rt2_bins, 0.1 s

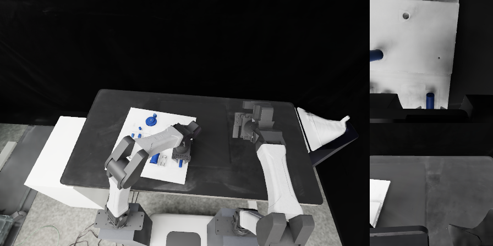R 332 -250 207, 72 1 -69, 1 -100 0, 72. L 260 8 28, 17 -2 -99, -8 -100 1, 34. Camera -118 -5 913, 56 1 -83, 5 -100 3

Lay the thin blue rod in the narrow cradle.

0 128 128 128 128 128 128 7 128 128 128 128 128 128 139
